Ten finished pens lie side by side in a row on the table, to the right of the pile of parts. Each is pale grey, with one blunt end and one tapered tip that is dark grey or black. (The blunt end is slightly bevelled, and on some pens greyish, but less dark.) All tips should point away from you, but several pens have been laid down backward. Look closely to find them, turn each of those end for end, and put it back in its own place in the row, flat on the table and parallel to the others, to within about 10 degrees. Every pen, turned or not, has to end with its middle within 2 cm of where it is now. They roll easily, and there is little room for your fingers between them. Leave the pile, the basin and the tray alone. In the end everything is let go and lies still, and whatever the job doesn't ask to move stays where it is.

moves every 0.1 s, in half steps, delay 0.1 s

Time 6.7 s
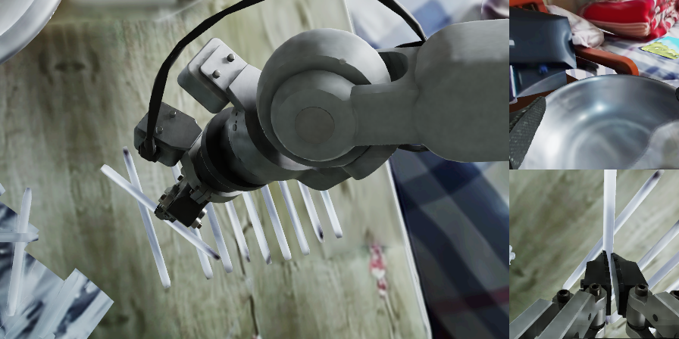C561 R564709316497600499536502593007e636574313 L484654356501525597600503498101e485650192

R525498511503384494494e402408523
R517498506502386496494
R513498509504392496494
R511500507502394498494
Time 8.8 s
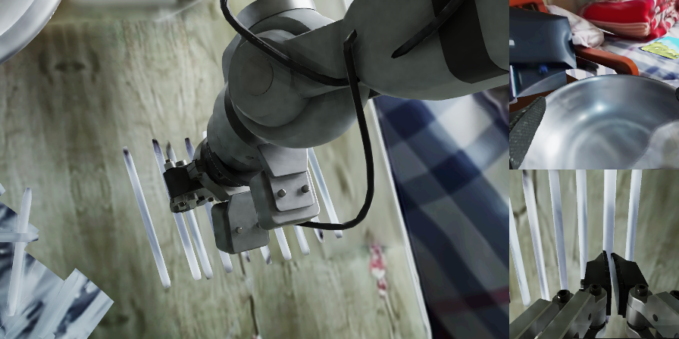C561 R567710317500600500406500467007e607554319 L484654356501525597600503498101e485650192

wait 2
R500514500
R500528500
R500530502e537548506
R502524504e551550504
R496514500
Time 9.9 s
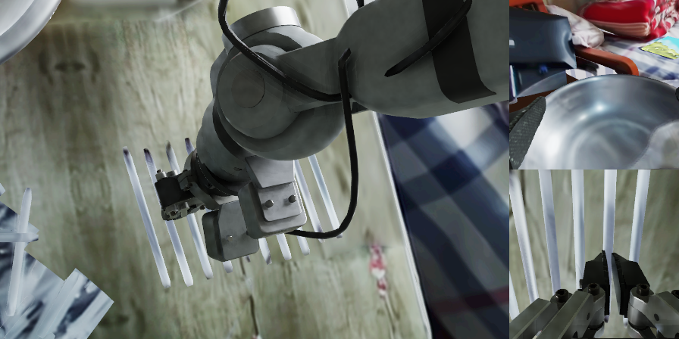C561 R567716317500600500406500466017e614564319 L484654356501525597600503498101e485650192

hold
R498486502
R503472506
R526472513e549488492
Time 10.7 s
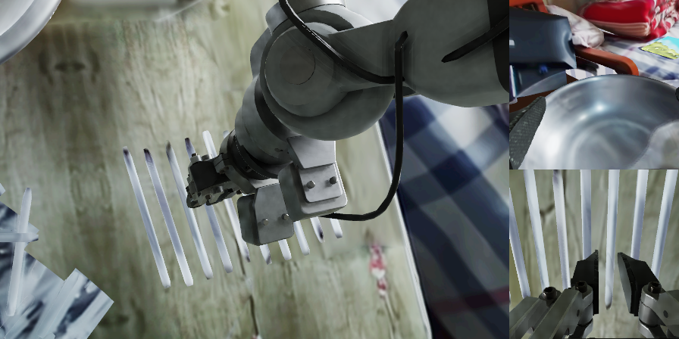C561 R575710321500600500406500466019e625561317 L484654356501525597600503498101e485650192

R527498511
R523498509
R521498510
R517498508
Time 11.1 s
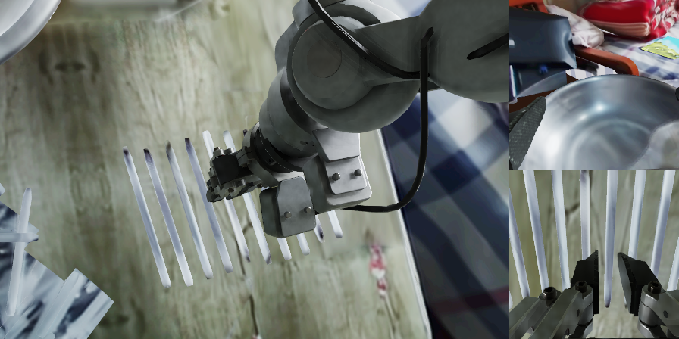C561 R579710322500600500406500466019e628560316 L484654356501525597600503498101e485650192

R517498508
R517498510
R517498510
R513500509
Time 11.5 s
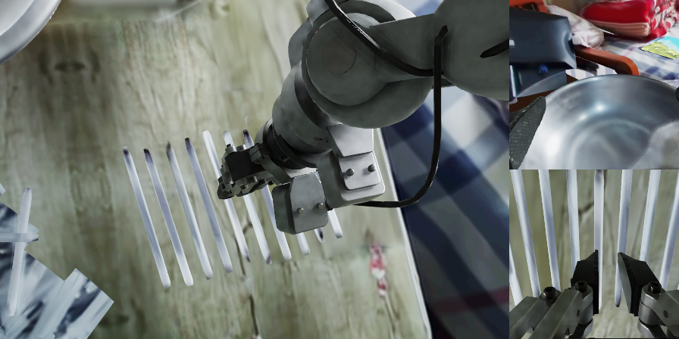C561 R582710323500600500406500466019e630559316 L484654356501525597600503498101e485650192

R507500505
R504500504
R504500502
R502500502
R502500502
R502500502
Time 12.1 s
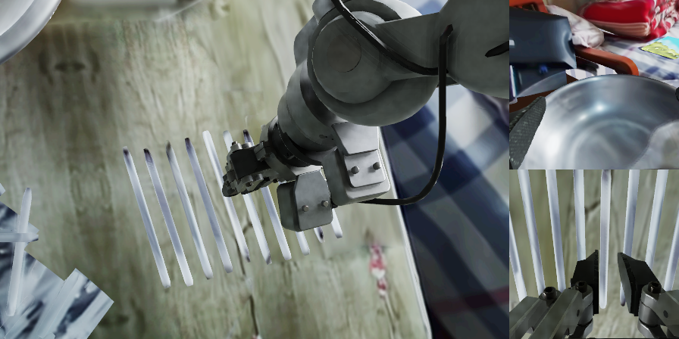C561 R582710324500600500406500466019e631559316 L484654356501525597600503498101e485650192

hold
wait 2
R500514500
R502530500
R500530500
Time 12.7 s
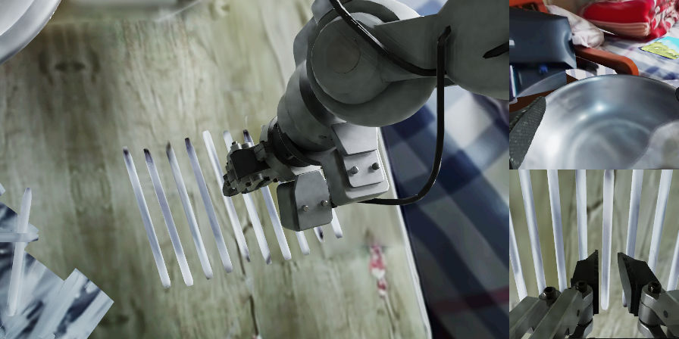C561 R582712324500600500406500466019e630561316 L484654356501525597600503498101e485650192

R502524500
R502514502
R502508500
R500504500500500500481
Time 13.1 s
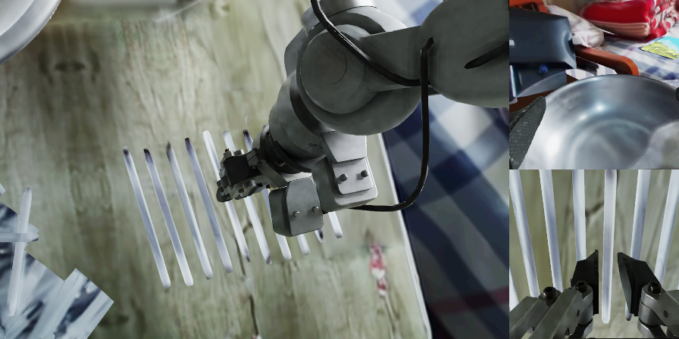C561 R583715324500600500406500466019e630564316 L484654356501525597600503498101e485650192

R500504500500500500480
R500502500500500500489
R500502500500500500494
R500494500500500500494
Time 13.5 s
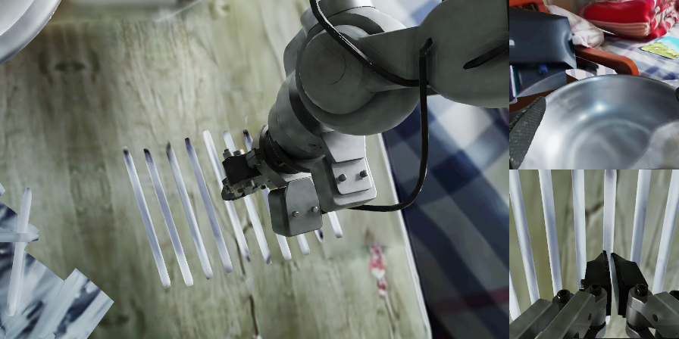C561 R583716324500600500406500466007e630563316 L484654356501525597600503498101e485650192

R500484500500500500494
R500466500500516500494
R500456498500532500494
R496470500500568502494
R494488501500598502494e558530481
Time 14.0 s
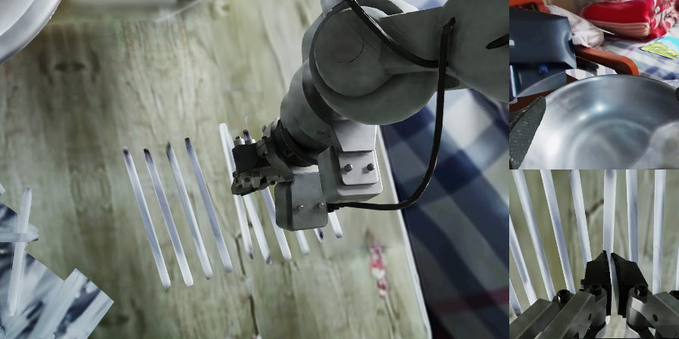C561 R583709325500600500400500495007e635562314 L484654356501525597600503498101e485650192

R498500498500606500494e564548479
R494500497500608502494
R496500496500608502494
R495500494498606502494
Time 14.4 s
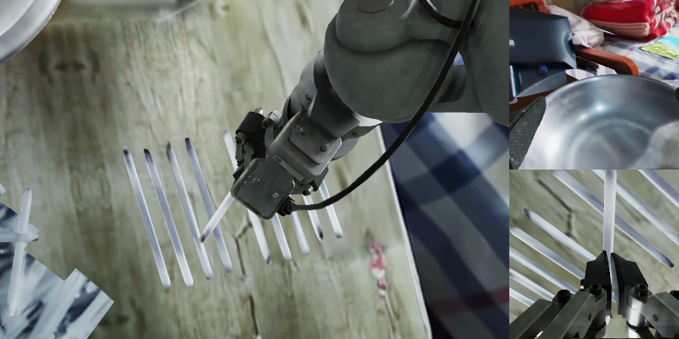C561 R583709325501600501428500570007e646570310 L484654356501525597600503498101e485650192

R493500495498606502494
R494498497500606502494
R493498495500606502494
R510496503502618496494e455432527
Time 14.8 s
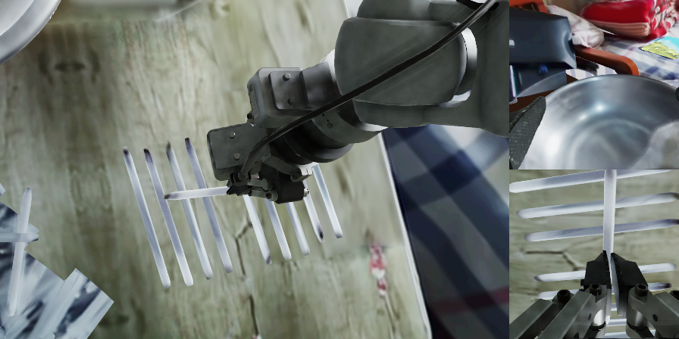C561 R580709324496600499489501599007e650574308 L484654356501525597600503498101e485650192

R523498507501636492494e479462512
R528500503499650490494e509498495
R530500499497660490494
R531500490493668491494e532532480
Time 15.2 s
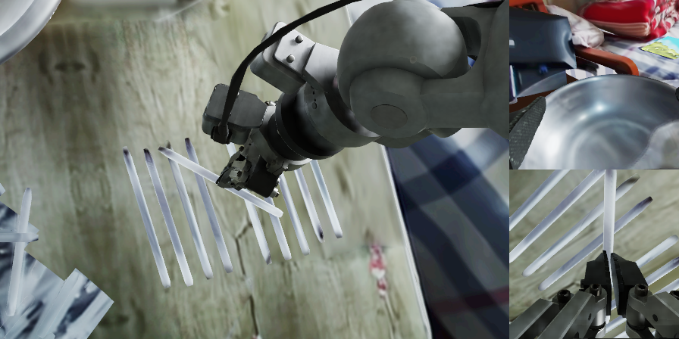C561 R579709327495600504553499585007e648570309 L484654356501525597600503498101e485650192

R532504478489640491494
R534506478489608491494e511520493
R522506479493558493494
R503502492498510498494
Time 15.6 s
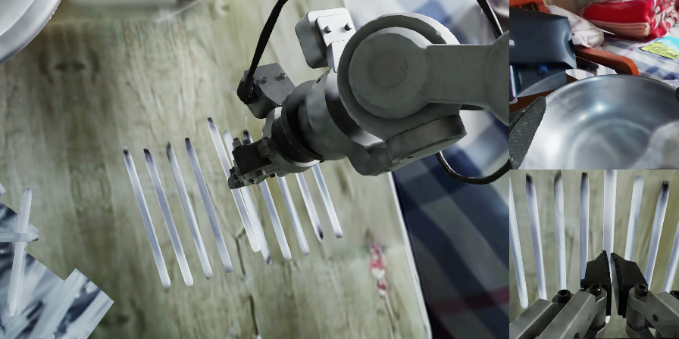C561 R584710325500600501594499533007e652574307 L484654356501525597600503498101e485650192

R495500494
R498498496
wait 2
R500514498
R500528498
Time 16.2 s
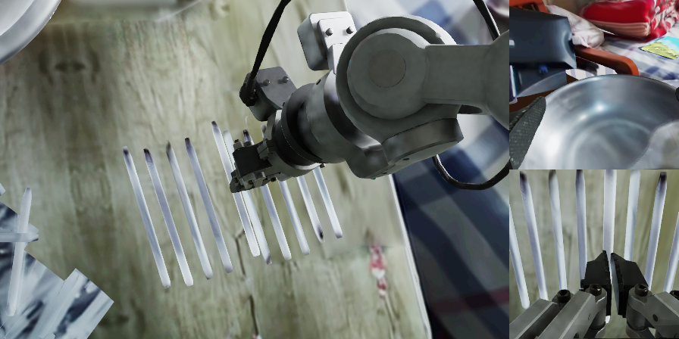C561 R583710324500600500594500534007e651575307 L484654356501525597600503498101e485650192

R502530500
R504524500
R502514502
R502510502
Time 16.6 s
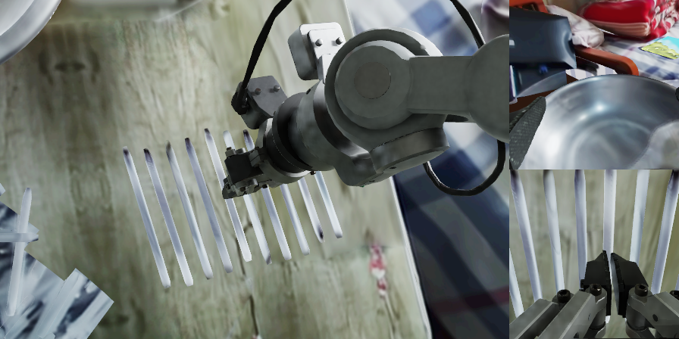C561 R583715324500600500594500533007e650577307 L484654356501525597600503498101e485650192

R502506502502500500514
R502504500502500498514
R502502498500500498511e493494505
hold
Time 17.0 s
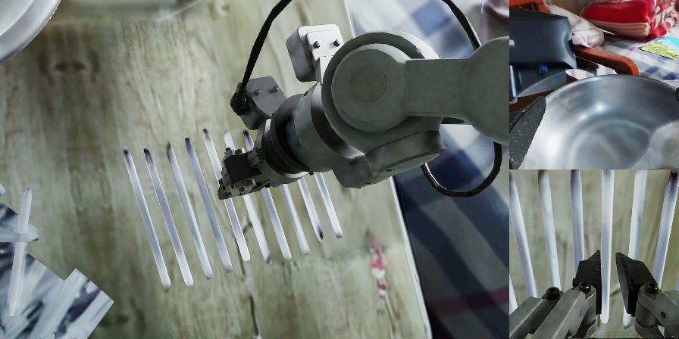C561 R583716324500600500594500533019e650577308 L484654356501525597600503498101e485650192

R502486502
R500472502
R510472501
R518476502
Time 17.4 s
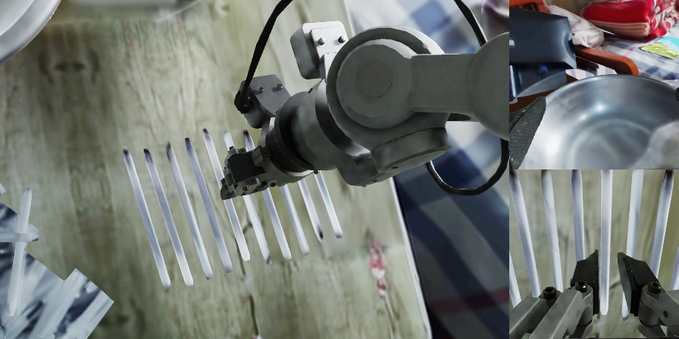C561 R584712324500600500594500533019e651575307 L484654356501525597600503498101e485650192

R523486503
R516494502
R516498500
R516496500
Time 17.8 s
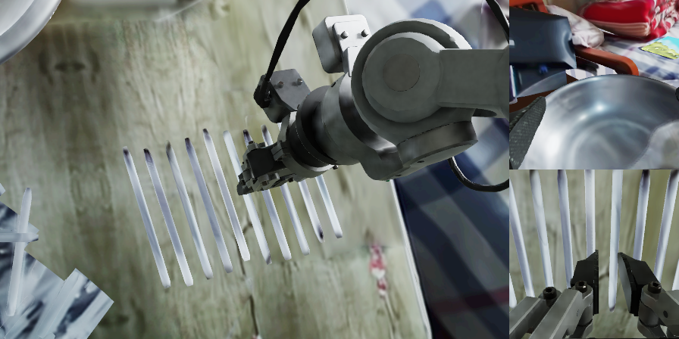C561 R588710325500600501594500533019e654573306 L484654356501525597600503498101e485650192

R512498501
R504498500e494486505
Re493486505
hold
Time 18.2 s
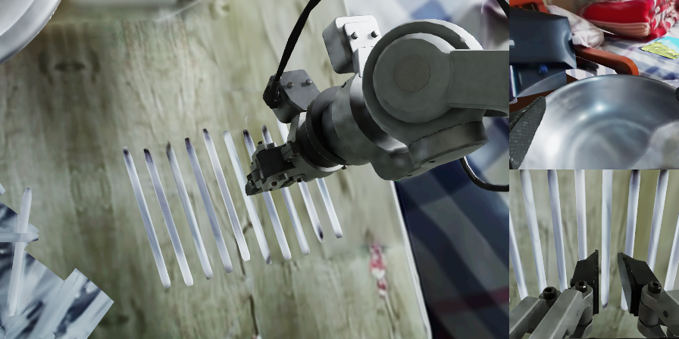C561 R589710325500600501594499533019e654572305 L484654356501525597600503498101e485650192

hold
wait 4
R500516500
R500530500
R506532499
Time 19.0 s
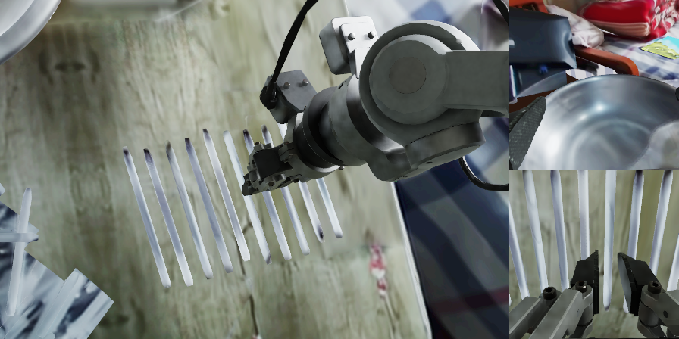C561 R588712325500600500594500533019e653572306 L484654356501525597600503498101e485650192

R506526499
R504516502
R504510502
R502506502500500500481
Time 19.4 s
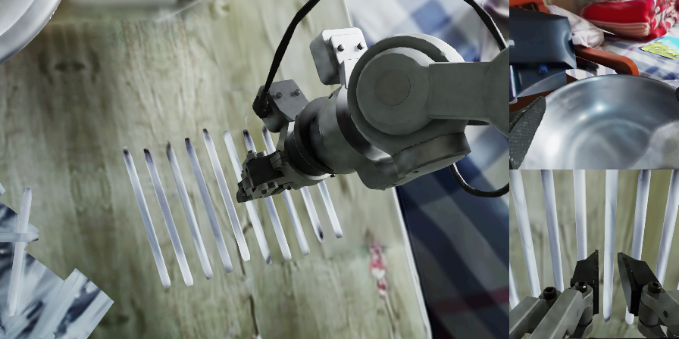C561 R589715325500600500594500533019e652574307 L484654356501525597600503498101e485650192

R502504502500500500481
R502502502500500500489
R502502502500500500494e494494505
R504494502500500500494e496488502
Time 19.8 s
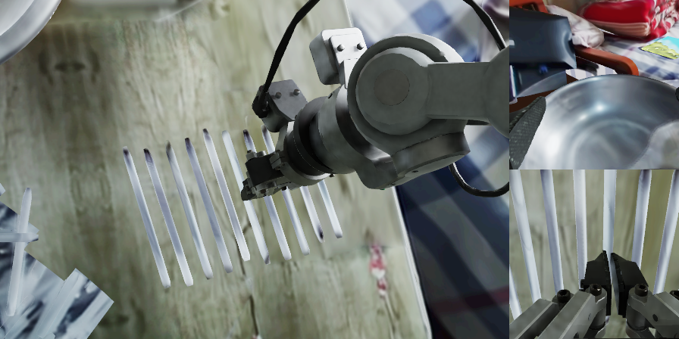C561 R589716325500600500594500533007e652574307 L484654356501525597600503498101e485650192

R504484502500500498494
R500466500500484500494
R498456498500468502494
R500472500500432500494
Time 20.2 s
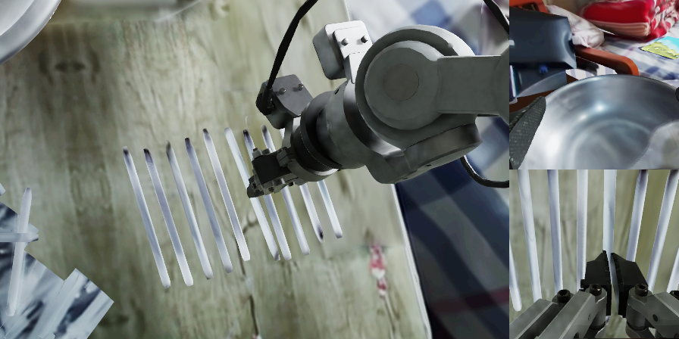C561 R589710325500600500590500544007e651570307 L484654356501525597600503498101e485650192

R500490500500400500494
R504498500500394498494
R508498501500396498494e435442530
R506498501500394498494e415432534
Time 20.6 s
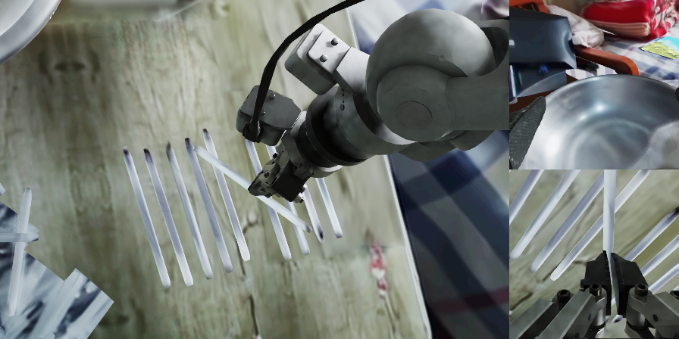C561 R587709324498600500531501595007e645562310 L484654356501525597600503498101e485650192

R515496506502394496494
R515498504502396496494
R510498503500394498494
R510498503500394498494
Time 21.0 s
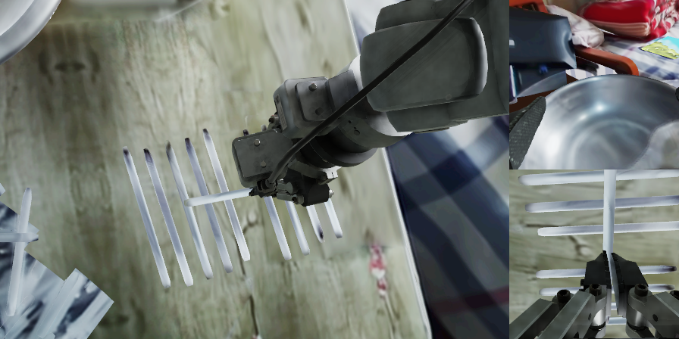C561 R587709324498600500452499588007e629552315 L484654356501525597600503498101e485650192

R513498507502396496494e452480505
R510498503502394496494e466488504
R504498502500396500494
R504498502500394500494
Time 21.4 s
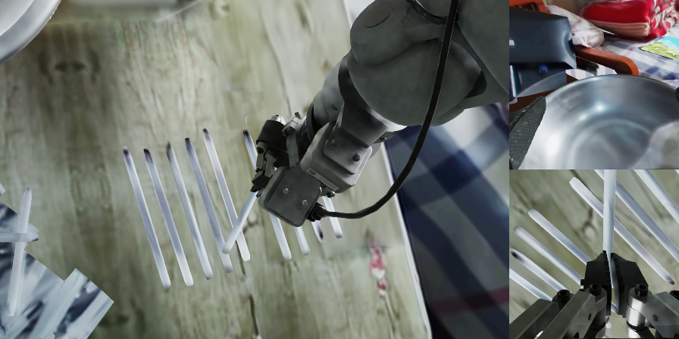C561 R588709324498600500403499525007e619549316 L484654356501525597600503498101e485650192

R508498503502394498494e482494500
R508500499500426496494e514506500
R500504496498460500494
R498504498500482500494
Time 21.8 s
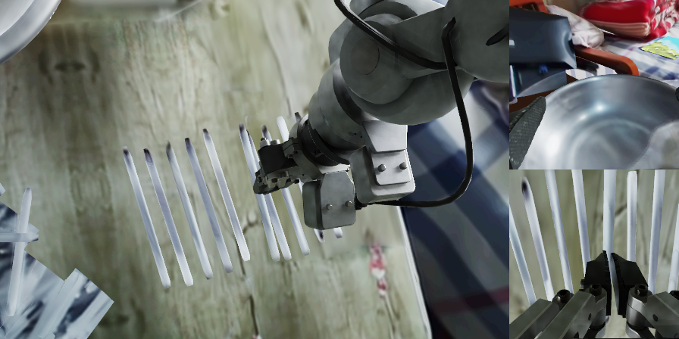C561 R588710324499600499405499468007e616548317 L484654356501525597600503498101e485650192

R504502502
Re510504499
Re510502499
hold
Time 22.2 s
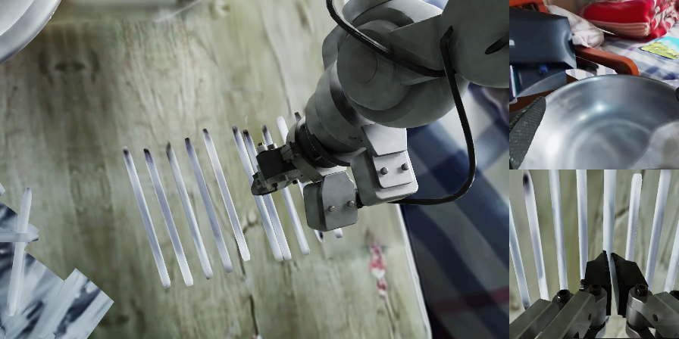C561 R589710324500600500406500466007e616549317 L484654356501525597600503498101e485650192

hold
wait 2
R498512502
R496528502
R498530502e523538505
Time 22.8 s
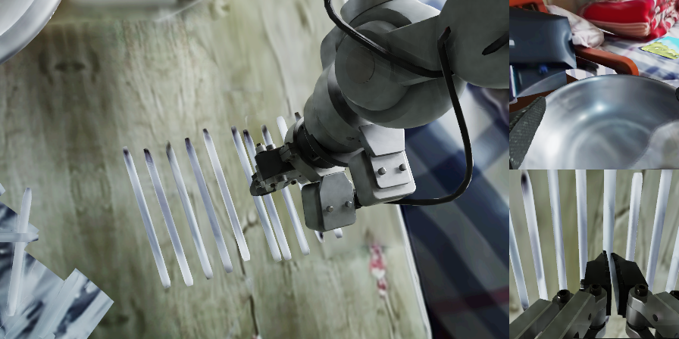C561 R589712325500600500406500466007e617551317 L484654356501525597600503498101e485650192

R498522502e532534502
R496512500
R496508500
R500504502500500500514
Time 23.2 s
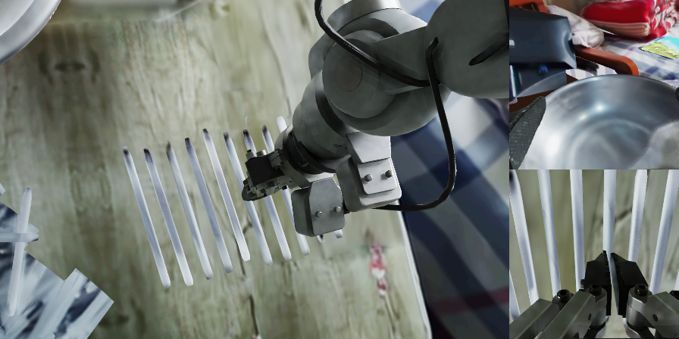C561 R588715325500600500406500466007e620555318 L484654356501525597600503498101e485650192

R500502500500500500514e520510498
R500502500500500500511e520510498
hold
R500486502
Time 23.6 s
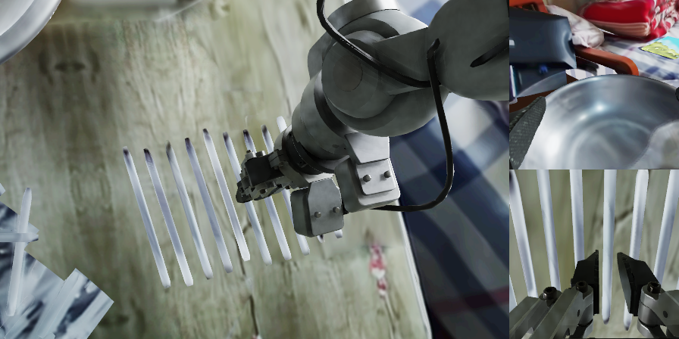C561 R588716324500600499406500466019e622556317 L484654356501525597600503498101e485650192

R500472502
R526472513
R546482517e545484487
R553488520e545490487
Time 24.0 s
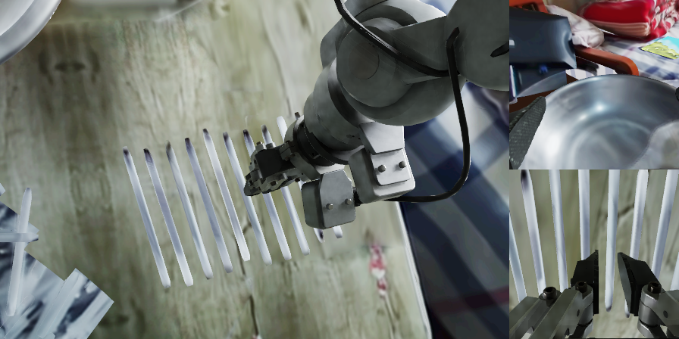C561 R592711326500600499406500466019e625553316 L484654356501525597600503498101e485650192

R538492518
R530494517
R530498515
R523498511
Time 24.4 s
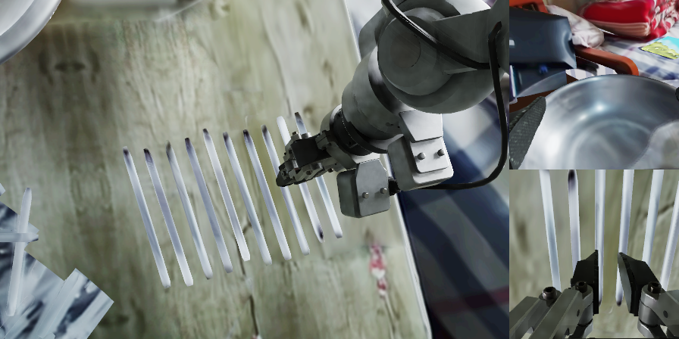C561 R599710329500600499406500466019e630552315 L484654356501525597600503498101e485650192

R519498510
R517498510
R517498510
R517498510
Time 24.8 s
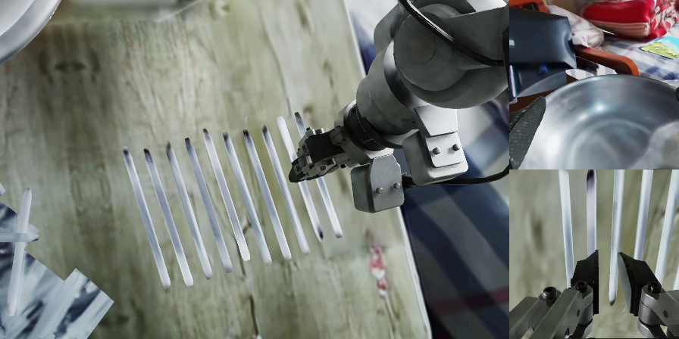C561 R602710331500600499406500466019e632551314 L484654356501525597600503498101e485650192

R517498508
R513498507
R506498503
hold
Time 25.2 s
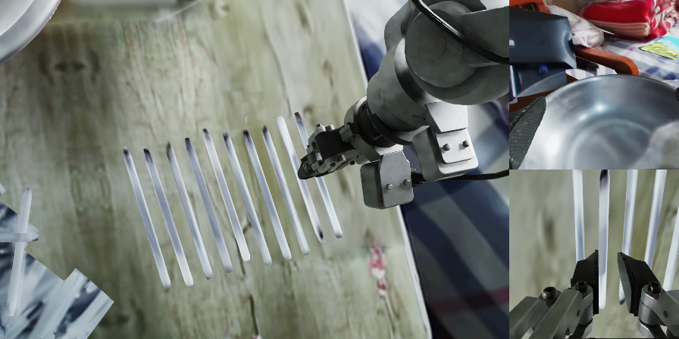C561 R604710331500600499406500466019e633551314 L484654356501525597600503498101e485650192

hold
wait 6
R500516500
R502530500
R500532500
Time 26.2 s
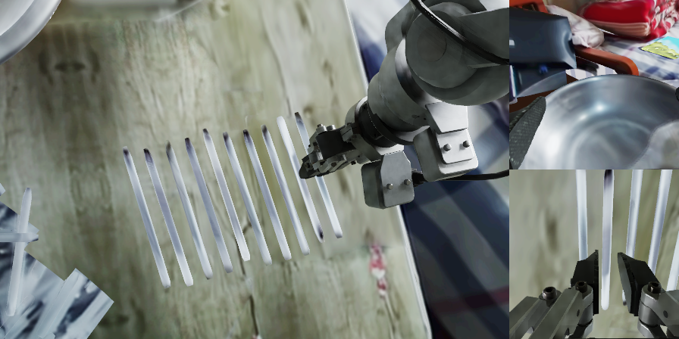C561 R605712331500600499406500466019e633552314 L484654356501525597600503498101e485650192

R496524502
R496514502
R496508502
R496506502500500502481
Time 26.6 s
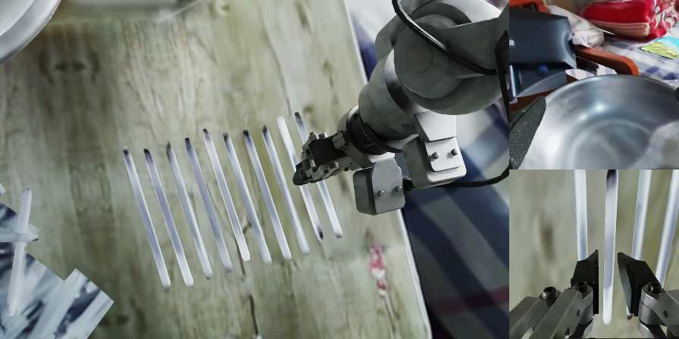C561 R605715331500600499406500466019e632556315 L484654356501525597600503498101e485650192

R496504502500500502481
R498502500500500500489
R498502500500502500494
R498494500500502500494
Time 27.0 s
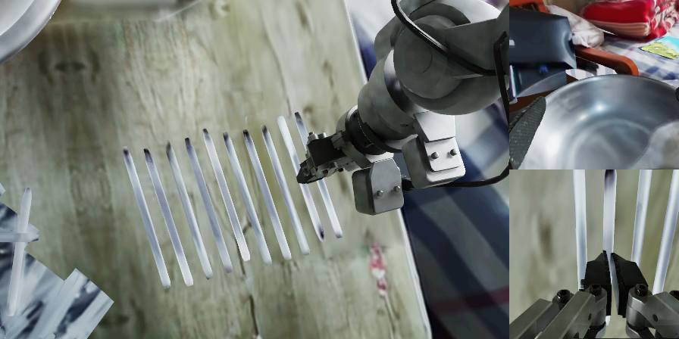C561 R605716332500600499406500467007e633555315 L484654356501525597600503498101e485650192

R498484500500500500494
R498466500500516500494
R500456500500532500494
R496472502502568502494
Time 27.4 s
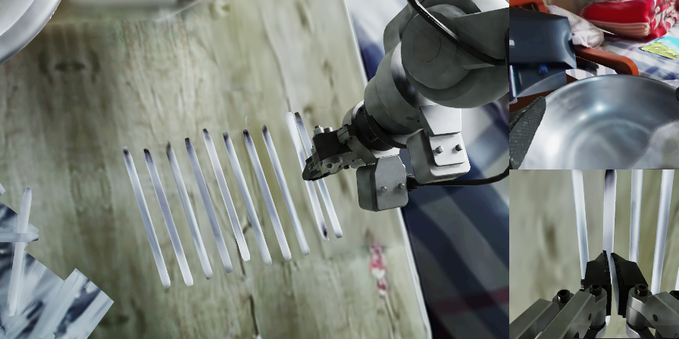C561 R605710332501600499402500478007e636554313 L484654356501525597600503498101e485650192

R494490501502598502494
R498500496498606500494e564534479
R496500496498606500494e568540474
R494500501500608502494
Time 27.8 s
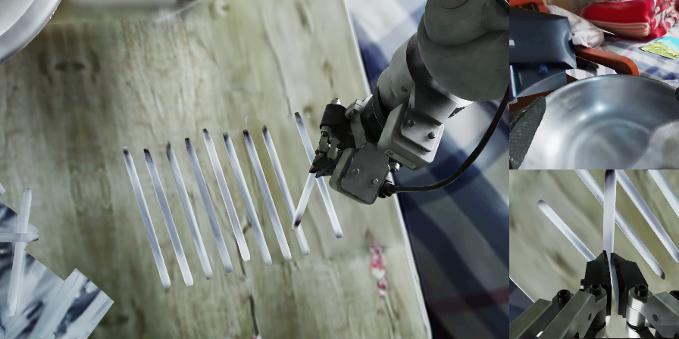C561 R605709332501600500416501554007e646557309 L484654356501525597600503498101e485650192

R494500499500606502494
R496502496500606502494
R493500495500606502494
R493500495500606502494e558556459
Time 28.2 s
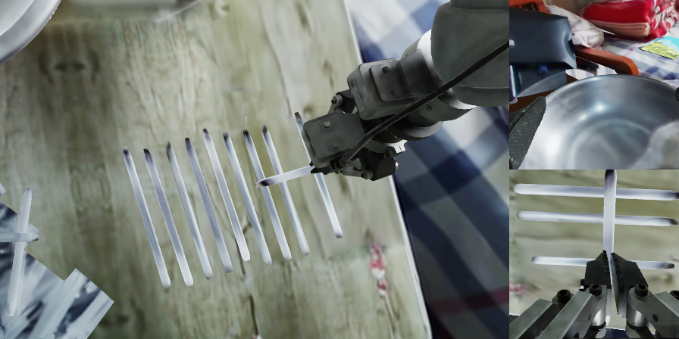C561 R605709333500600501482499598007e657564304 L484654356501525597600503498101e485650192

R491500495500604502494
R491502493498606502494
R500500496498610500494
R510498499498620496494
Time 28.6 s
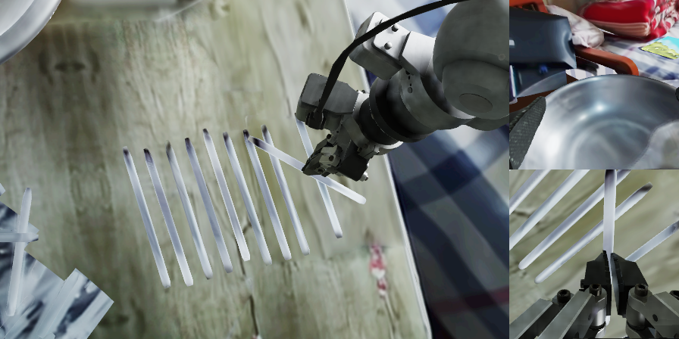C561 R603709333498600501551500586007e662569300 L484654356501525597600503498101e485650192

R511500493498630496494
R507504487496604498494
R504506483496576498494
R499504492498530500494e489486511
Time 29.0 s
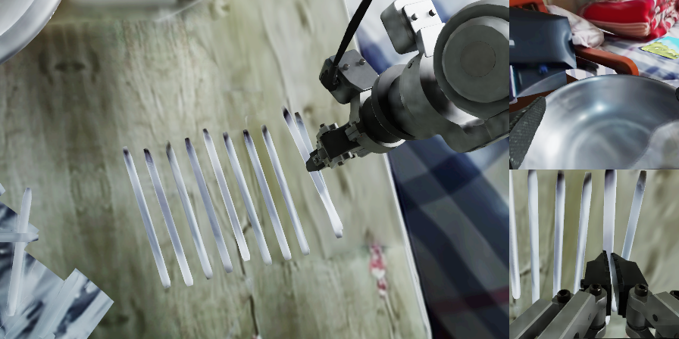C561 R606710333501600501594499535007e664571298 L484654356501525597600503498101e485650192

R496500496e483480514
hold
hold
hold
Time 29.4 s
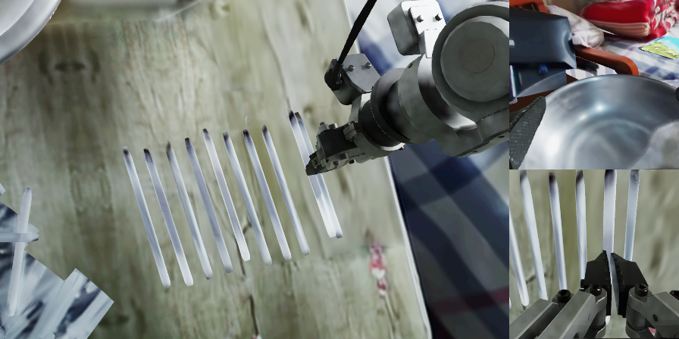C561 R605710332500600500594500533007e663570299 L484654356501525597600503498101e485650192

hold
R498514498
R500528496
R504530496
R506526497e480500516
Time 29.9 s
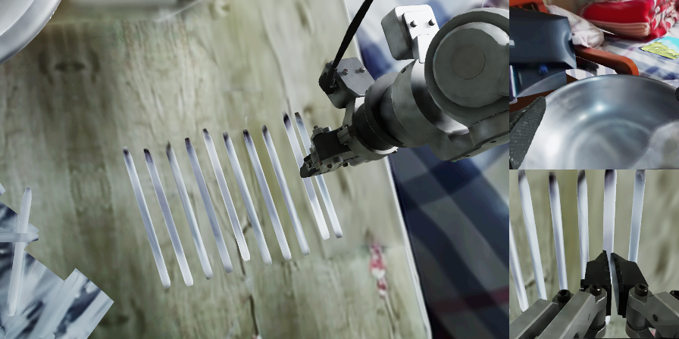C561 R605713332500600500594500533007e662571300 L484654356501525597600503498101e485650192

R502516500e478490517
R506506501
R502502504500500500514
R500502502500500500514
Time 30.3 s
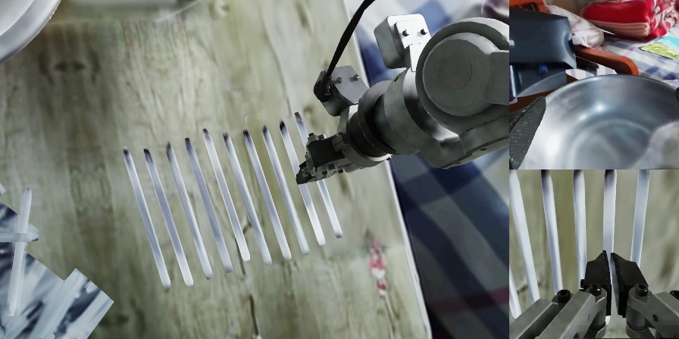C561 R605715332500600500594500533008e659571302 L484654356501525597600503498101e485650192

R502502502500498498511e489492509
Re489490507
R502486504
R500474500
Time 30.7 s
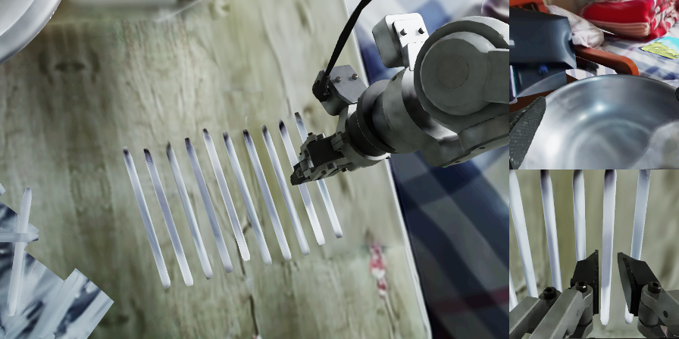C561 R605715332500600500594500533019e659568302 L484654356501525597600503498101e485650192

R496446500
R492426501
R485410510502500502540e509434487
R477404513502500502540e501430490
